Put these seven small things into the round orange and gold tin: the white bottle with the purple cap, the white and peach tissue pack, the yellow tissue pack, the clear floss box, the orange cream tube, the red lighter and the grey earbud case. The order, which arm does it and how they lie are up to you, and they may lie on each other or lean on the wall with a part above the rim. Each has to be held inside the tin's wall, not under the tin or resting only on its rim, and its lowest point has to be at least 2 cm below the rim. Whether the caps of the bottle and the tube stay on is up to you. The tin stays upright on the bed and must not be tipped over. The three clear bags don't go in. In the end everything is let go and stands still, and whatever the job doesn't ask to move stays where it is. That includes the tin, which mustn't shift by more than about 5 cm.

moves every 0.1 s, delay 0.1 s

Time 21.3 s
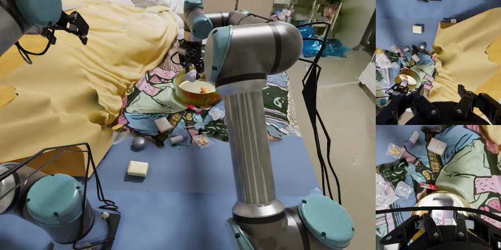C542 R508655496500600500418500557054 L419578420505588548400502507088

R501522508
R501523506
R501524504
R501524503
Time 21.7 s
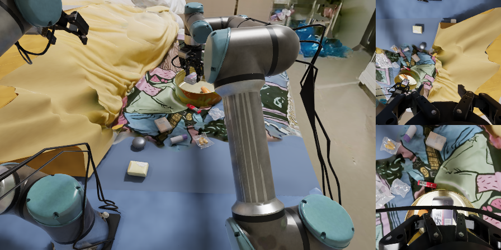C542 R508659498500600500418500557054 L419578420505588548400502507088

R500525501
R500525500
R500525500
R500526500
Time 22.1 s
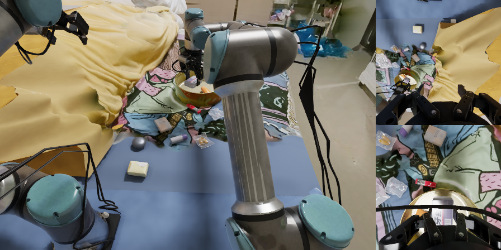C542 R509666498500600500418500557054 L419578420505588548400502507088

R500526499
R500526499
R500525499
R500525499
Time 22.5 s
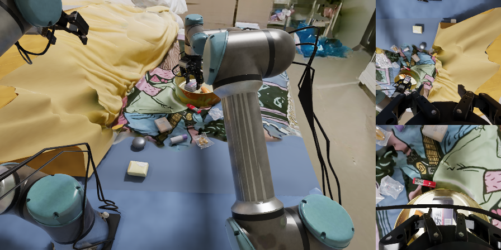C542 R509671498500600500418500557054 L419578420505588548400502507088

R500525499
R500525499
R500526500
R500522500
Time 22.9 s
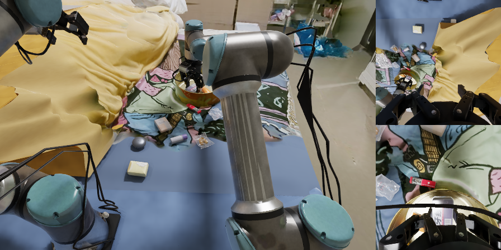C542 R509676498500600500418500557054 L419578420505588548400502507088

R500519500
R500514499500500500515
R500511499500500500515
R500507499500500500515
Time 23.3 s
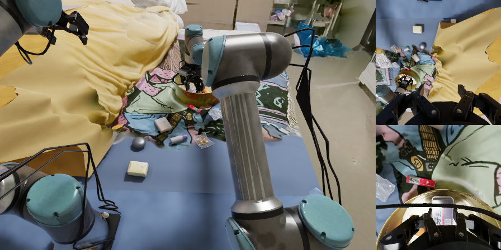C542 R509680498500600500418500557056 L419578420505588548400502507088

R500505499500500500515
R500499499500500500512
R500493499
R500481499
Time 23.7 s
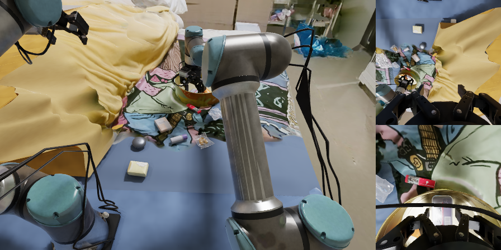C542 R509681498500600500418500557069 L419578420505588548400502507088

R500469499
R500453500500500500489
R500442501500500500489
R500442501500500500489
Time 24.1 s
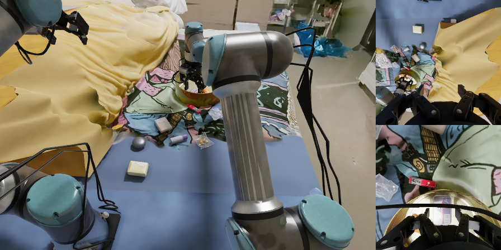C542 R509672498500600499418500557064 L419578420505588548400502507088

R500444501
R500455500
R500465500
R500477500
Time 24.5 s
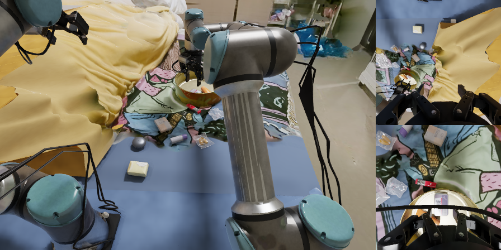C542 R509662498500600499418500557058 L419578420505588548400502507088

R500485500
R500491500
R500494500
R500496501
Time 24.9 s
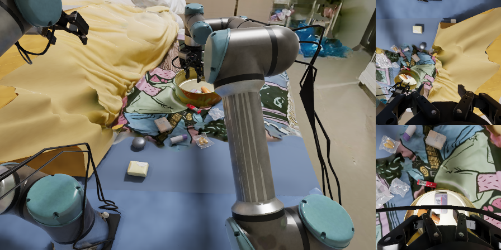C542 R509659498500600499418500557058 L419578420505588548400502507088

R500498501
hold
hold
hold
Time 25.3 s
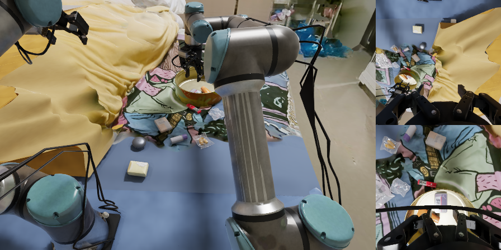C542 R509658498500600500418500557058 L419578420505588548400502507088

hold
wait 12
R498500496
R493501488500503500500
R487502474500507500500
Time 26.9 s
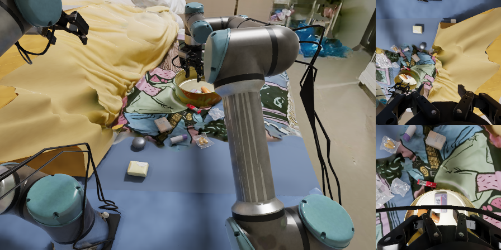C542 R509659497500600499418501558058 L419578420505588548400502507088

R479502457501511500500
R472505439501515500500
R469508421501519500500
R468511404501522500500
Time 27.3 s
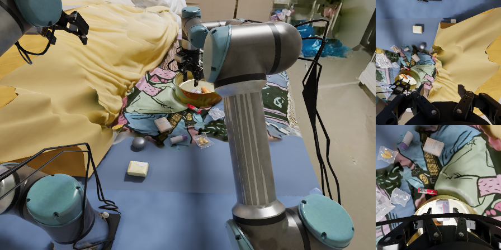C542 R504660487500600499424500565058 L419578420505588548400502507088

R470514391501524500500
R473517380500525500500
R478519375500526500500
R484520374500525500500
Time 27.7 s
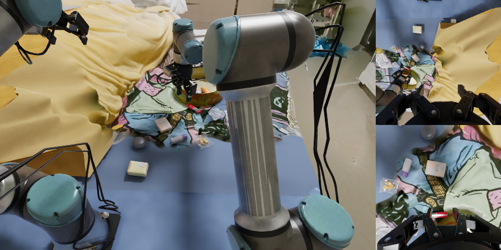C542 R497664461500600499439501579058 L419578420505588548400502507088

R490520379500523500500
R495519390501521500500
R499516408501517500500
R501512431501513500500
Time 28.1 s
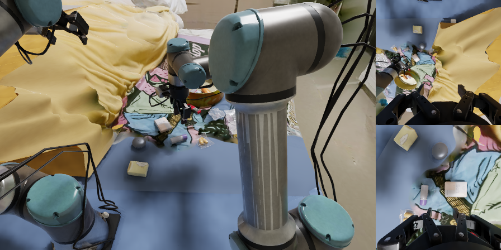C542 R495669432500600499455501589058 L419578420505588548400502507088

R501507455501508500500
R501504474500505500500
R500501487
R499500494
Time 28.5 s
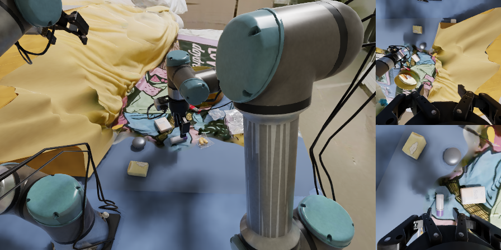C542 R495671422500600499461501592058 L419578420505588548400502507088

R499499497
R499498499
R499498499
hold
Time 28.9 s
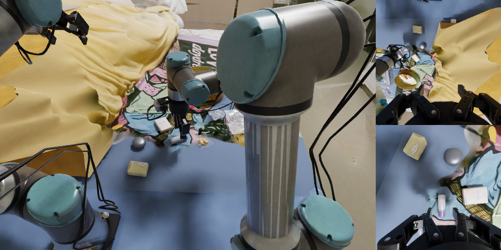C542 R495671421500600499462501592058 L419578420505588548400502507088

hold
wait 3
R499505500
R497510500500499500500
R496515499
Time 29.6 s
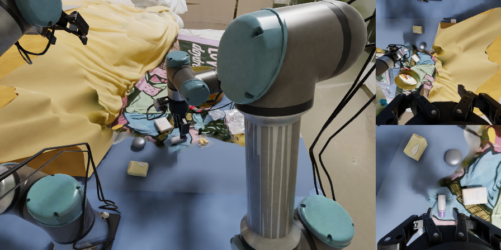C542 R495672421500600500461500592058 L419578420505588548400502507088

R495519498
R495521498500498500500
R495521498
R496519499
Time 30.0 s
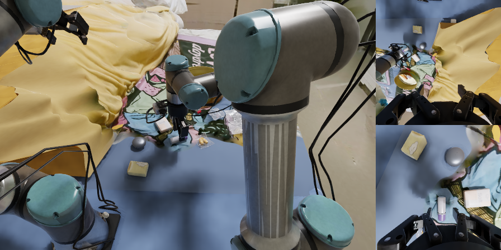C542 R493676421500600500460500592058 L419578420505588548400502507088

R497517499
R499513499
R499510500
R500507500500500500460
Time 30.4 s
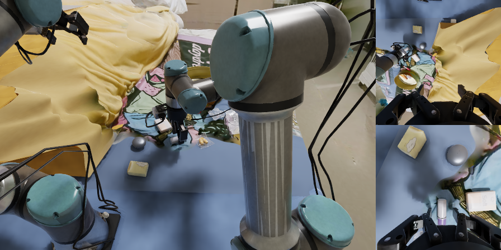C542 R493679421500600500460500592058 L419578420505588548400502507088

R500504500500500500460
R500503500500500500460
R500502500
R500502500500500500460
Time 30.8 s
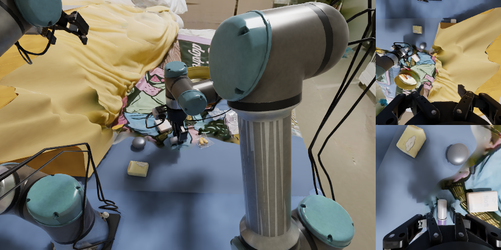C542 R493680421500600500460500592029 L419578420505588548400502507088

R500502500500500500471
R500495500500500500476
R500488499500500500477
R500475499500500500477
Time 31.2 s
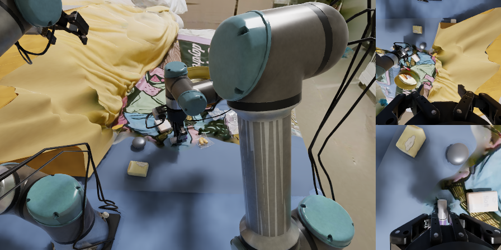C542 R493679420500600500460500592023 L419578420505588548400502507088

R500462500
R500461501
R500465501
R500475501
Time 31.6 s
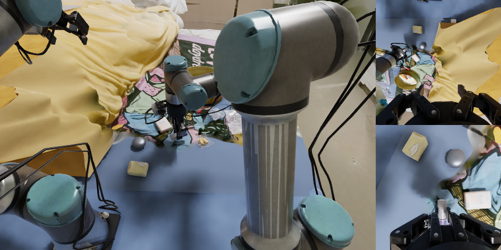C542 R493672420500600500460500592023 L419578420505588548400502507088

R500484501
R500490501
R500494501
R500496501
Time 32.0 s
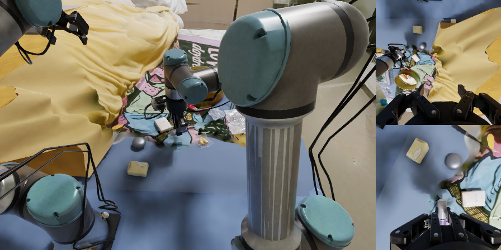C542 R493668420500600500460500592023 L419578420505588548400502507088

R500498501
hold
hold
hold
